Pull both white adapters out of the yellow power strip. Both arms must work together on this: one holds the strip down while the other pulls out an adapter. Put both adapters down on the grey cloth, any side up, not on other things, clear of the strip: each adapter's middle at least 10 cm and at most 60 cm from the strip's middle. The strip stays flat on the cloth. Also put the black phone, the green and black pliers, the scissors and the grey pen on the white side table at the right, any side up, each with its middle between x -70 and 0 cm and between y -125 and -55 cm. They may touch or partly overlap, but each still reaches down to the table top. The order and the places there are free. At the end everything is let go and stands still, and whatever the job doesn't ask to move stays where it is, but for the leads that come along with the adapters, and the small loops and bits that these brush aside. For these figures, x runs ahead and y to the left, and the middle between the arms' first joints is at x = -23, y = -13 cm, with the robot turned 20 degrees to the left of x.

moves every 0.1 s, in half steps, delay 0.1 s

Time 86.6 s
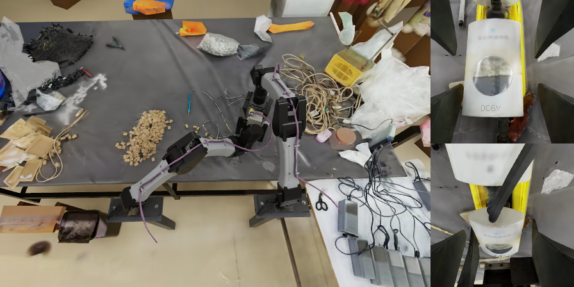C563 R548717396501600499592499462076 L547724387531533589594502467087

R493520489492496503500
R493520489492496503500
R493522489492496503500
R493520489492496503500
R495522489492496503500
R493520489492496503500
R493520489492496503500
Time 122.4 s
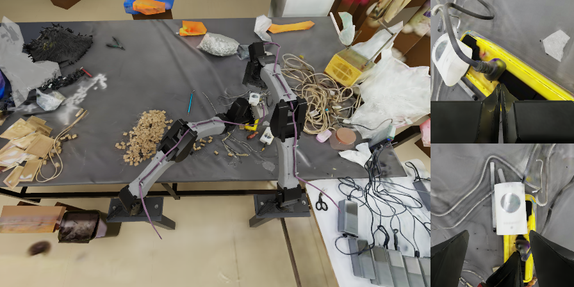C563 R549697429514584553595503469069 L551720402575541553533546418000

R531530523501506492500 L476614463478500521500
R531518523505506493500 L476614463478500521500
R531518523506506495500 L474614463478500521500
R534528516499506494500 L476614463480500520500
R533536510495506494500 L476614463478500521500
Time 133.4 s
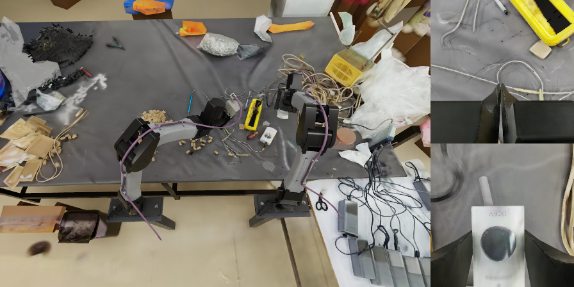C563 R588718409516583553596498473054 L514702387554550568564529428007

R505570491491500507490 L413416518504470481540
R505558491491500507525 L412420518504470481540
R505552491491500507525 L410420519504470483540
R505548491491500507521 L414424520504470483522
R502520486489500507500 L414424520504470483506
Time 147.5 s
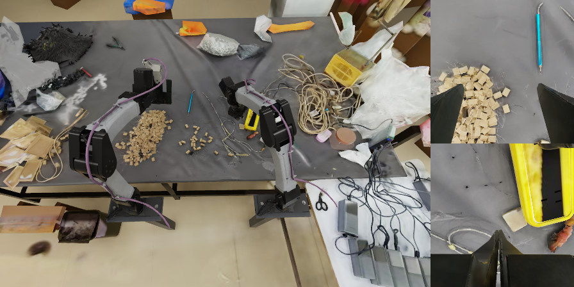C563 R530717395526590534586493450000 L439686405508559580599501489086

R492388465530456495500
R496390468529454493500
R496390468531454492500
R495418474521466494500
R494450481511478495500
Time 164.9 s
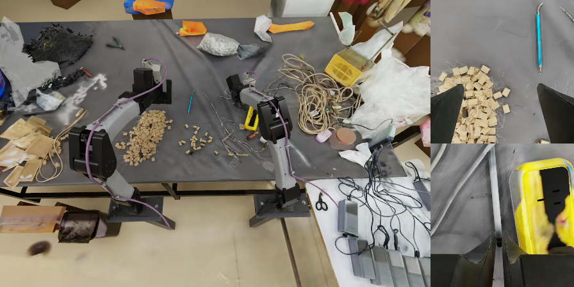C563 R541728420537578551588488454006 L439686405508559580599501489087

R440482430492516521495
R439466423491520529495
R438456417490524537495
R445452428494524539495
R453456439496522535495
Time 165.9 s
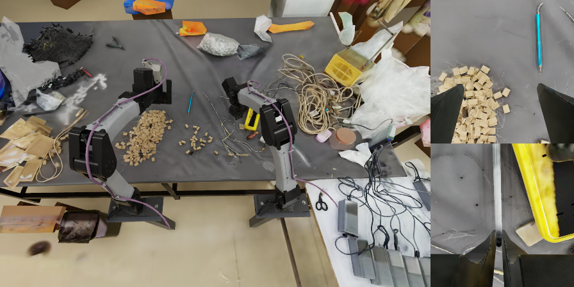C563 R530722399523591535579503439006 L439686405508559580599501489087

R493398438522462485495
R505396453526460479495
R513400458525460475495
R516402460523458471495
R515402458523458471495
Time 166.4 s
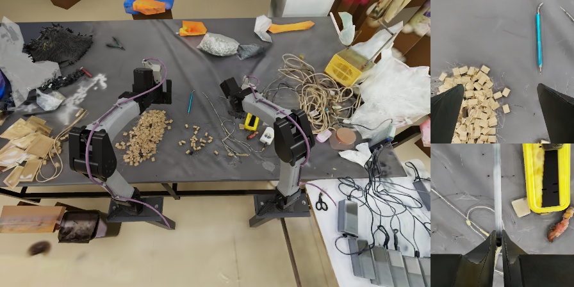C563 R527703391517582554591507460006 L439686405508559580599501489087

R512432466516470478495
R511464473508482483495
R510492479501492488495
R508502479499496490495
R506502479499496492495
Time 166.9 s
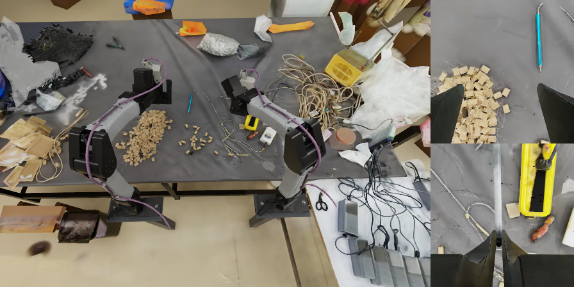C563 R528692389515576563596502474006 L439686405508559580599501489087

R506502479499498494495
R503502477499498494495
R504502479
R504502479
R504502479
R504502479
R503502477
R504500481
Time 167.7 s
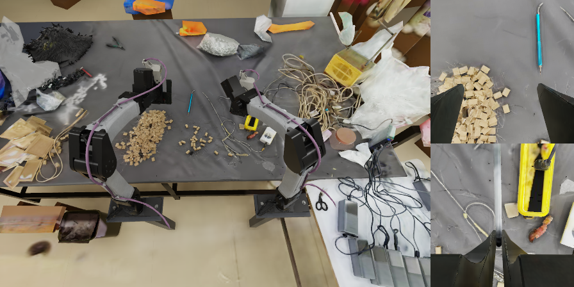C563 R528693389516576563597501474006 L439686405508559580599501489087

R505494487
R505492491
R505492491
R505492491
R505492489
R503492492
R501492494
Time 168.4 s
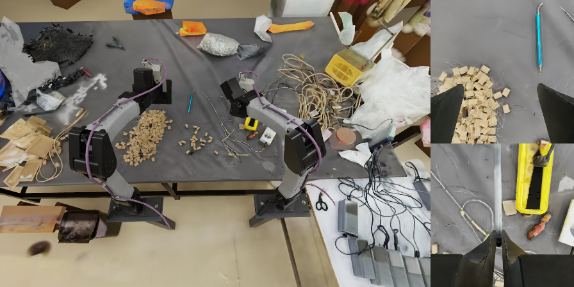C563 R528693388517576563597499475006 L439686405508559580599501489087

R501494494
R501496494
R501496494
R501496494
R501496494
R528496479500508500495
R554496466500516500495
R570496462500522502495
R578496465502528504495
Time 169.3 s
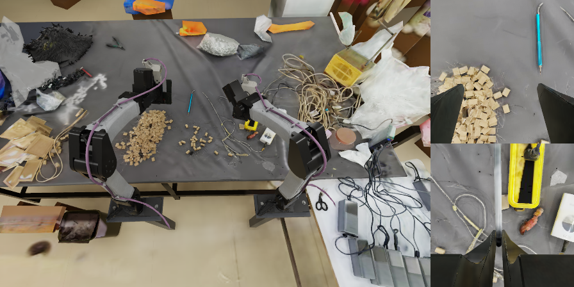C563 R532693383519576562596498473006 L439686405508559580599501489087

R587502466502532504495
R587504466500532502495
R587504466500532502495
R587504466500534504495
R584504464500532504495
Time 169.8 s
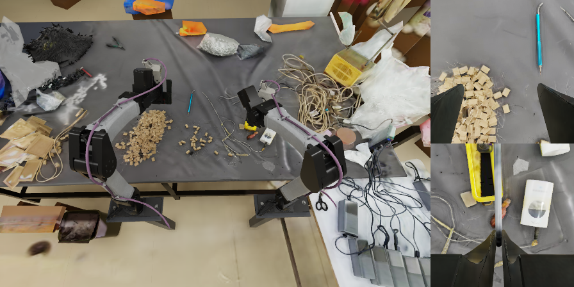C563 R548693375529576559591498458006 L439686405508559580599501489087

R582504464502532504495
R582504462500532502495
R582506462500532502495
R582506462500532502495
R584508460500532502495
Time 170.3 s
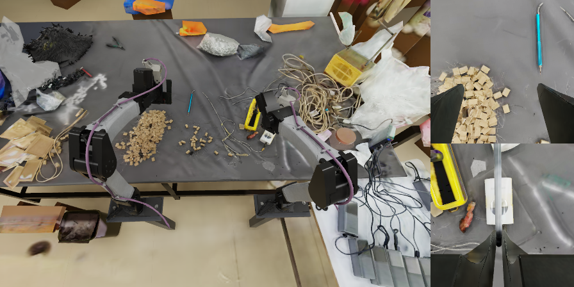C563 R565693367538576553581499442006 L439686405508559580599501489087

R580508461498530502495
R582508458498530502495
R580508459498530502495
R578508459498528502495
R576510457496526502495
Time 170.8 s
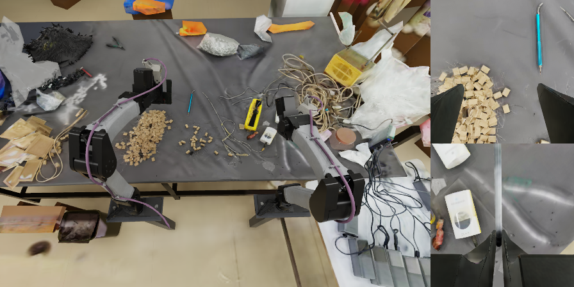C563 R582693358548575545568501426006 L439686405508559580599501489087

R575512455494524503495
R572512458494520503495
R570512458494520505495
R570512460494520505495
R568512462497518506495
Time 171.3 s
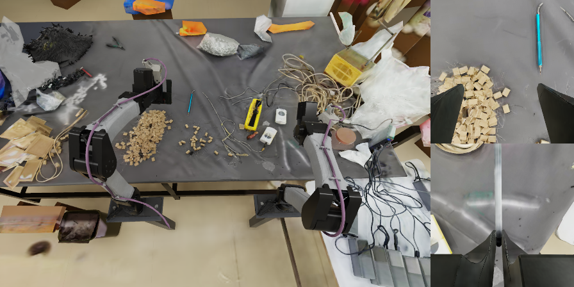C563 R599693349557575534552500414006 L439686405508559580599501489087

R566512460497518506495
R563512456497518506495
R559512457499518506495
R557510453499518506495
R557510449499518506495
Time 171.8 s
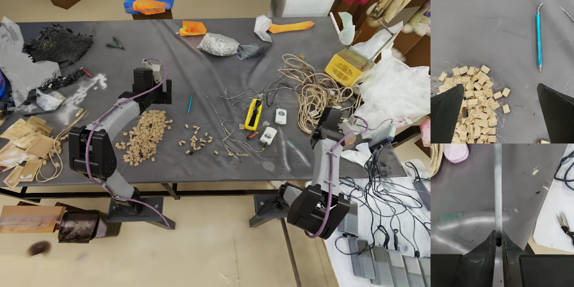C563 R614694339561576522535499406006 L439686405508559580599501489087

R554508447501518506495
R548510444501516506495
R545508440501516506495
R543508441501516506495
R539510439501516506495
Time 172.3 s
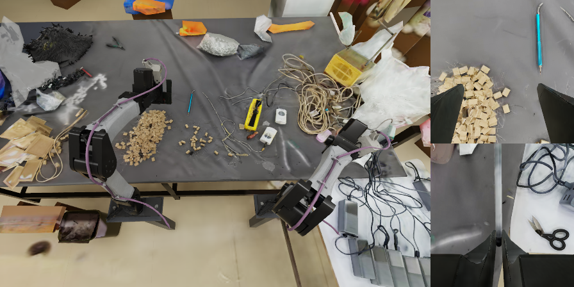C563 R626694325564576510517498402006 L439686405508559580599501489087

R535512436503516506495
R533510436503516506495
R526510433505516506495
R524512431505516506495
R520512431505516506495
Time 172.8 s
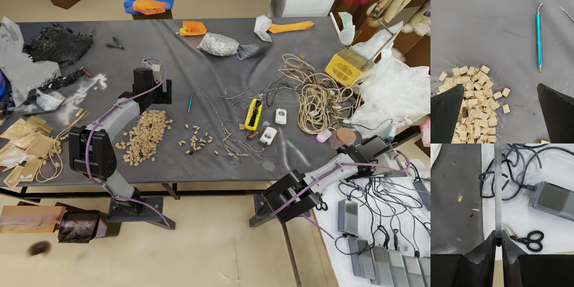C563 R634694308564577498499498400006 L439686405508559580599501489087

R516512432504516504495
R514514430504516504495
R512514430504516504495
R512514428506516503495
R510514428506516503495
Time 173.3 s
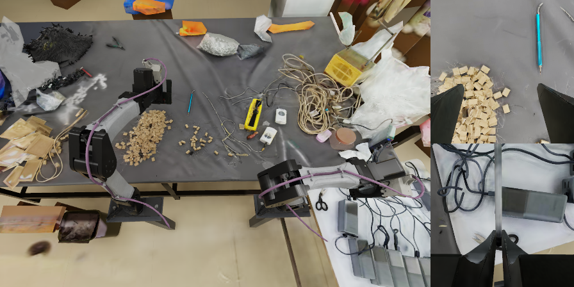C563 R637695291562577486481498402006 L439686405508559580599501489087

R510516430506514503495
R510518430507514505495
R512522428507514505495
R514520430507514505495
R516514428506514503495
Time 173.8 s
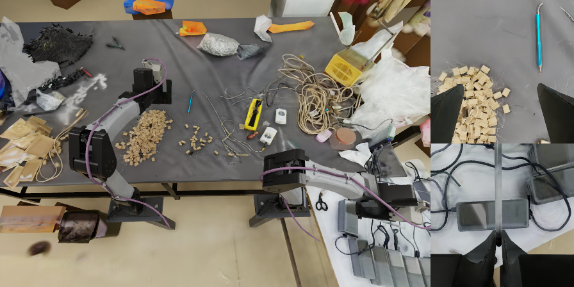C563 R638697272558577476464498407006 L439686405508559580599501489087

R518510425508516501495
R524502425506516497495
R529494422505516493495
R531488418505518491495
R531488416503518494495
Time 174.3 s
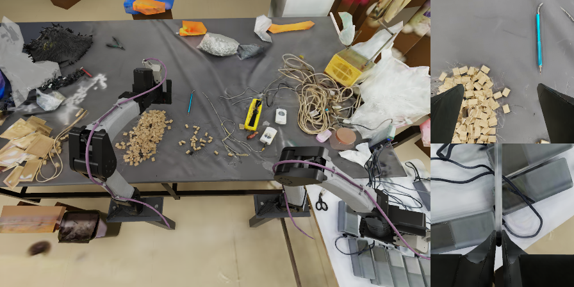C563 R638702256551580468450497414006 L439686405508559580599501489087

R531490416503518494495
R532492412503518494495
R530492412503520494495
R530492410503520492495
R528494408503522492495
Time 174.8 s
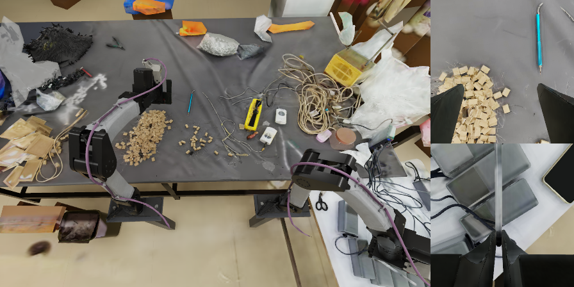C563 R641703239545580460437497423006 L439686405508559580599501489087

R527494406503522492495
R525496406503524494495
R527496404503526492495
R525496402501526492495
R523498399501528492495
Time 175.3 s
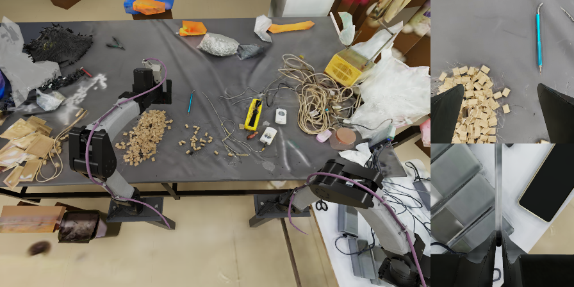C563 R643704222539580455426498432006 L439686405508559580599501489087

R520498397501530494495
R518500397501530494495
R514502398501532494495
R510506398502532496495
R511510400502532496495
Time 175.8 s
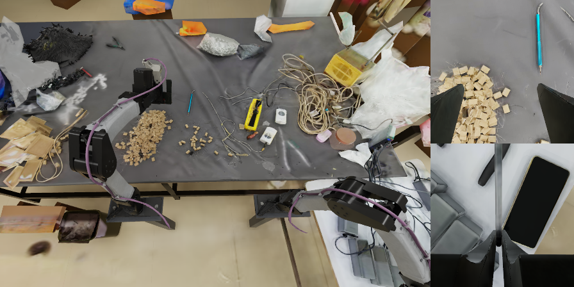C563 R647704204532580448416498445006 L439686405508559580599501489087

R511510400502532496495
R508512398504532496495
R506510399504532496495
R506512397502532496495
R506512397502532496495
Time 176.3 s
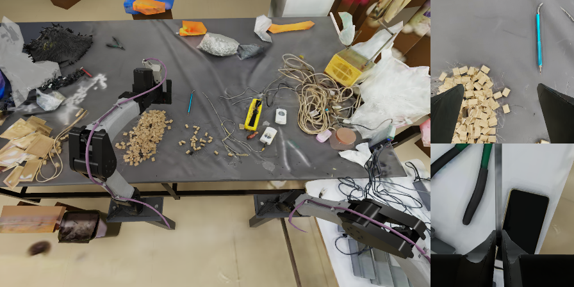C563 R649705186522580444408498460006 L439686405508559580599501489087

R506514399501532494495
R504526399499534494495
R503536401500536496495
R500542409502534496495
R496564432502526496495
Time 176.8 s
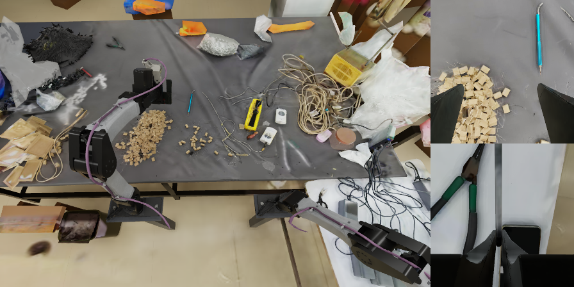C563 R652707168512580441403498477006 L439686405508559580599501489087

R494582452502518496495
R494590466504512496495
R493600477504508498495
R488612485506508497495
R481604494510506501495
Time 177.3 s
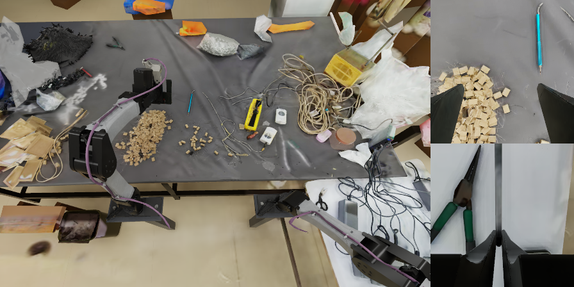C563 R653718161510578438401499483006 L439686405508559580599501489087

R480596498512506503495
R481582496508506501495
R485564496506506499515
R484554498508506499515
R484548498508506499512
